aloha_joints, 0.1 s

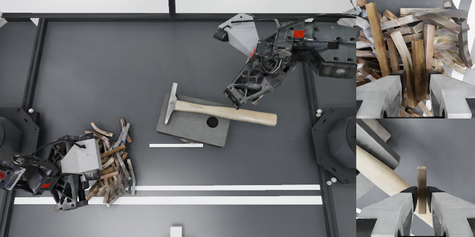R joints -19 -4 25 -1 72 37, 97 -174 151, 0 -1 -100, 58 -81 1, 9. L joints -24 -13 52 21 36 -55, -76 193 80, 7 -34 -94, -97 -25 2, 20. Camera -131 -13 704, 29 1 -96, 0 -100 -1
[-0.425, -0.229, 0.915, 0.362, 0.623, -0.955, 0.34, -0.331, -0.068, 0.434, -0.015, 1.251, 0.648, 0.15]

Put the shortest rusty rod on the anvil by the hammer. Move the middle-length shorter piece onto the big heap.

[-0.435, -0.313, 0.872, 0.319, 0.736, -0.907, 0.35, -0.258, 0.001, 0.353, -0.013, 1.262, 0.529, 0.00]
